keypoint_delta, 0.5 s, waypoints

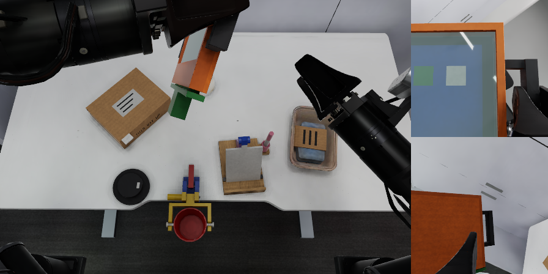R 140 380 256, -63 -8 77, 29 90 34, 91. L 17 200 209, 96 6 28, 21 -81 -55, 11. Camera 857, -1 92 39, 100 1 0

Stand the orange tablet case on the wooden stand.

R517524534509571546572562496 L500524494492547512490521506
